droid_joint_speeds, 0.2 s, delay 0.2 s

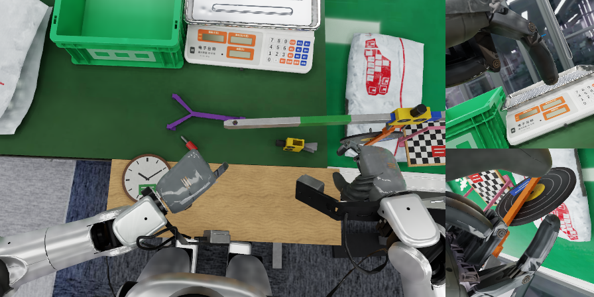R joints -5 -26 12 -133 42 57 28, 342 -238 219, 14 10 -98, 98 -13 13, 32, tips 68 134 109, 68 146 132, 26 100 80, 22 99 84, 8 124 87. L joints -25 19 -70 -101 -76 -9 20, 305 10 163, 54 -28 -79, -52 63 -58, 68, tips 47 -113 134, 25 -157 151, -11 -109 87, -17 -112 85, -26 -133 88. Camera 209 -22 908, 20 2 -98, 9 -100 0

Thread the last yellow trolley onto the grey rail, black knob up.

[-0.08, 0.12, 0.19, 0.27, 0.19, -0.12, 0.02, 0.58, 0.000, 0.000, 0.000, 0.000, 0.000, 0.000, 0.000, 0.000, 0.000, 0.000, 0.000, 0.000, 0.000, 0.000, 0.000, 0.00, 0.00, 0.00, 0.00, 0.00, 0.00, 0.00, 0.34, 0.000, 0.000, 0.000, 0.000, 0.000, 0.000, 0.000, 0.000, 0.000, 0.000, 0.000, 0.000, 0.000, 0.000, 0.000]
